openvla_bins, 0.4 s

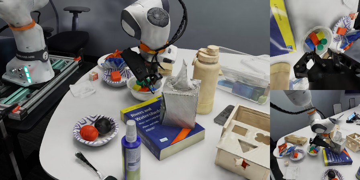R 54 -50 1040, -5 50 87, -51 -76 41, 56. Camera 577, 0 -86 -52

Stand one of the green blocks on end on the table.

128 132 135 128 128 128 162
